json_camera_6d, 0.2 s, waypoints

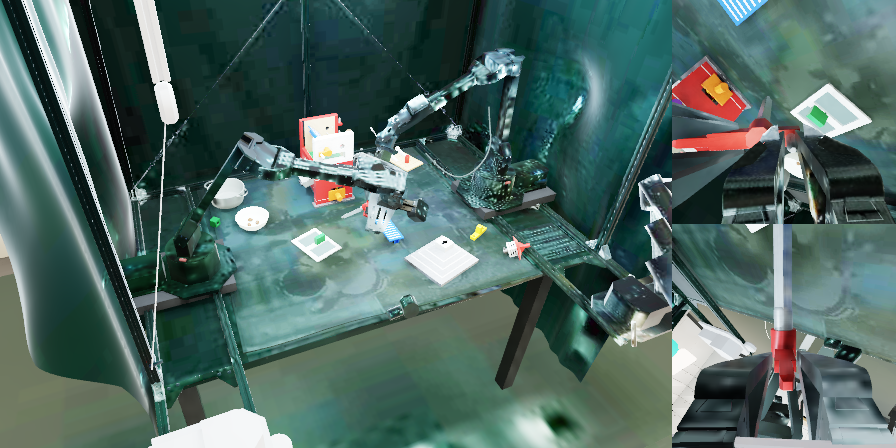R 94 -72 1322, -34 94 -8, 87 34 36, 15. L 89 -32 1286, -21 27 94, -25 91 -32, 7. Camera 936, 0 -78 -62
{"right": {"position": [0.094, -0.072, 1.322], "rotation": [-0.360, -0.051, 0.931, 0.870, 0.343, 0.355], "gripper": 0.015}, "left": {"position": [0.089, -0.032, 1.286], "rotation": [0.945, 0.304, 0.122, -0.253, 0.913, -0.320], "gripper": 0.007}}

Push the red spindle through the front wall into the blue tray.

{"right": {"position": [0.094, -0.073, 1.322], "rotation": [-0.361, -0.052, 0.931, 0.868, 0.346, 0.356], "gripper": 0.027}, "left": {"position": [0.089, -0.031, 1.285], "rotation": [0.945, 0.304, 0.123, -0.253, 0.914, -0.317], "gripper": 0.000}}
